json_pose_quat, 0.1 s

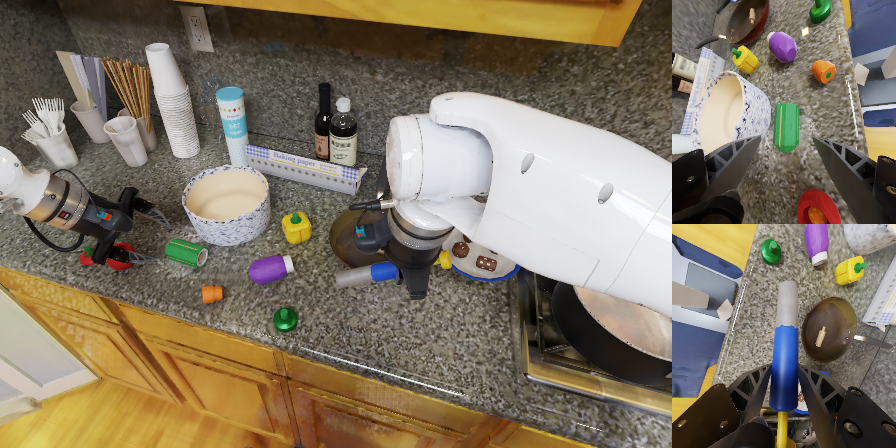R 473 -37 179, 29 5 -96, 93 22 30, 27. L 510 444 88, 35 -43 -83, -89 11 -43, 65. Camera 87 -15 668, 68 15 -72, 21 -98 0
{"right": {"position": [0.473, -0.037, 0.179], "rotation": [0.102, 0.613, 0.776, 0.110], "gripper": 0.027}, "left": {"position": [0.510, 0.444, 0.088], "rotation": [0.001, -0.602, 0.743, -0.291], "gripper": 0.065}}

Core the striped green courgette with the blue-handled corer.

{"right": {"position": [0.473, -0.036, 0.178], "rotation": [0.101, 0.611, 0.777, 0.108], "gripper": 0.000}, "left": {"position": [0.511, 0.447, 0.081], "rotation": [0.004, -0.600, 0.746, -0.289], "gripper": 0.066}}
